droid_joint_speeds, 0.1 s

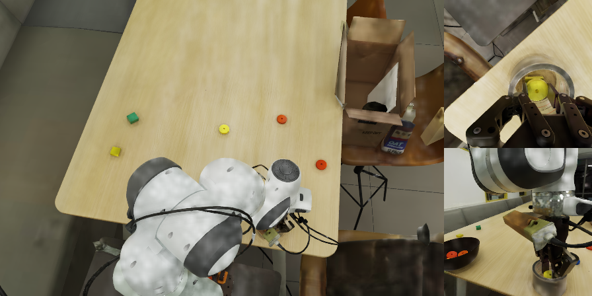R joints -8 -4 -26 -160 -4 158 8, 319 -209 31, 1 0 -100, 62 78 0, 36. Camera -206 -173 1297, 51 12 -85, 23 -97 0

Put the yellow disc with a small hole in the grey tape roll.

[0.00, 0.00, 0.00, 0.00, 0.00, 0.00, 0.00, 1.00]
